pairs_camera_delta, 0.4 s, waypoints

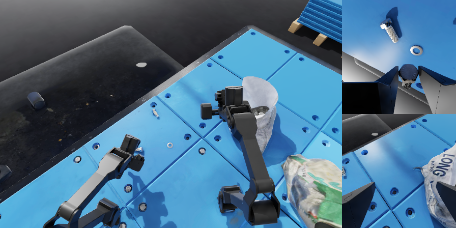R 207 -32 828, -5 -24 97, 100 -8 3, 86. L -212 182 893, -17 1 99, -48 87 -9, 23. Camera 944, -2 -54 -84

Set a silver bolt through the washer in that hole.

L: position x=-56 y=-24 z=+4 rotation rx=+14.6 ry=-0.6 rz=-40.0 grip=-23
